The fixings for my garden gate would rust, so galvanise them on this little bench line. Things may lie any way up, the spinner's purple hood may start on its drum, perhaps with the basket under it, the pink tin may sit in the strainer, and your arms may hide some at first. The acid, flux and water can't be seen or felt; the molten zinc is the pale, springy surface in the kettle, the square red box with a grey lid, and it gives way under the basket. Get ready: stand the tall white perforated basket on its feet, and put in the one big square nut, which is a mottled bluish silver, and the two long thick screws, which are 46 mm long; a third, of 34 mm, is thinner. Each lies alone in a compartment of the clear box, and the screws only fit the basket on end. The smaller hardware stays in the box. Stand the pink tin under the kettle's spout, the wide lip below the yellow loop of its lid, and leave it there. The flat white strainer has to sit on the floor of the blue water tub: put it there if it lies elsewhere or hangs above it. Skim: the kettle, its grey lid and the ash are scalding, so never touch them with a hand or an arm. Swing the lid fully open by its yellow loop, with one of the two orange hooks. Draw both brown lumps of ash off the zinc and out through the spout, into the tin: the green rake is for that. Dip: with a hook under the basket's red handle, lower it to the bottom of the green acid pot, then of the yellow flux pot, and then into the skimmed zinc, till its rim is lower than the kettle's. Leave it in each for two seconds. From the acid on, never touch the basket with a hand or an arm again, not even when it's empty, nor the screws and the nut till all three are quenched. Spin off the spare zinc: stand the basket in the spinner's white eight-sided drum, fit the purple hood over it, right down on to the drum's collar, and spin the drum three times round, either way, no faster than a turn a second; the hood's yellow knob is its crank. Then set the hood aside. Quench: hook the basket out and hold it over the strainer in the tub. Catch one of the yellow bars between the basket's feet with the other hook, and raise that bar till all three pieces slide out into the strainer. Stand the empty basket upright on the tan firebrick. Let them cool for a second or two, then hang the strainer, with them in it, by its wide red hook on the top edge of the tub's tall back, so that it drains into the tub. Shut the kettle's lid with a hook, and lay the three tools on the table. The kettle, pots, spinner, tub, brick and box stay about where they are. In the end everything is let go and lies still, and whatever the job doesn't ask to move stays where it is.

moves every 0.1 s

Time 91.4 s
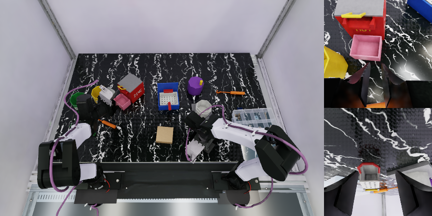C560 R555731351515597519421500562059 L443715384550541576581509442018

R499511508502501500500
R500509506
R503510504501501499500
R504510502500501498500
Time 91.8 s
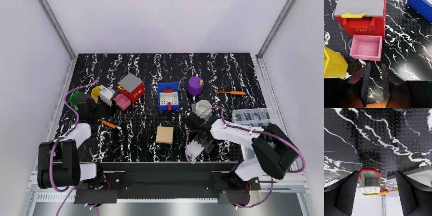C560 R555733351515597519421500562059 L443715384550541576581509442018

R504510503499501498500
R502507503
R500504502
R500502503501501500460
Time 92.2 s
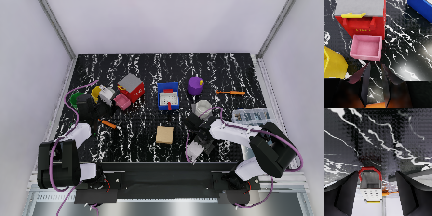C560 R556735350516597518421502562054 L443715384550541576581509442018

R499502503501501500460
R499502503501501501460
R499502503501501501479
R500502503501501500484
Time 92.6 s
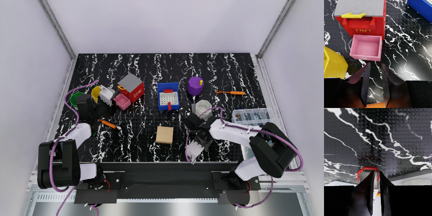C560 R556735351516597518421501562002 L443715384550541576581509442018

R500502502
R500502502
R500502502
hold
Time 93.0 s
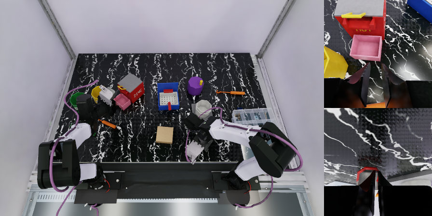C560 R555735351516597518421501562000 L443715384550541576581509442018

hold
hold
hold
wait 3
R503499498499501499540
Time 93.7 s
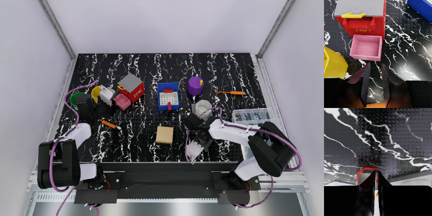C560 R555735351516597518421501562003 L443715384550541576581509442018

R505499496498501498540
R503486494498500499540
R500473492498500499525
R499464491498500500521
